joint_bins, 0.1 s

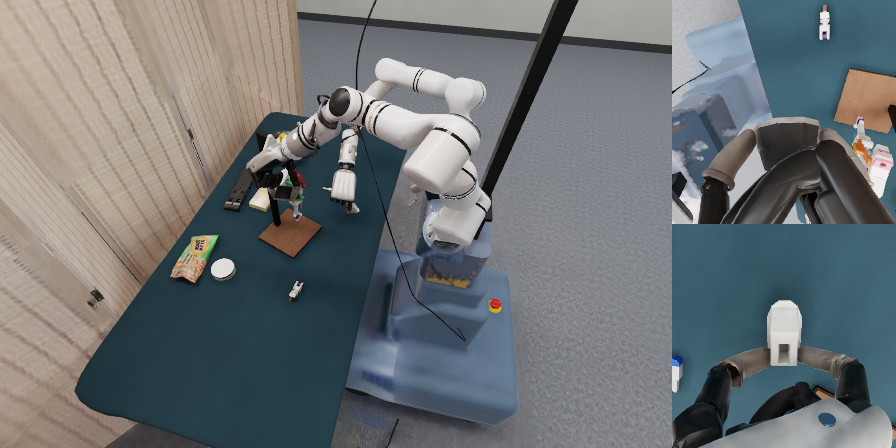R joints 62 -80 3 -59 23 -60 211, 312 -111 70, 0 0 -100, -21 98 0, 21, tips 14 95 117, 4 118 149, -8 77 94, -25 82 78, -43 76 77. L joints -109 -18 -10 -97 -116 46 161, 406 200 415, -30 -10 -95, 93 -25 -27, 50, tips 22 90 124, 44 133 144, 34 76 79, 51 74 70, 61 81 51. Camera 133 785 1053, 15 -63 -76, -97 -24 0

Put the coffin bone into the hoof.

129 138 129 114 131 134 132 0 128 128 128 128 128 128 128 128 128 128 128 128 128 128 128 128 128 128 128 128 128 128 0 128 128 128 128 128 128 128 128 128 128 128 128 128 128 128
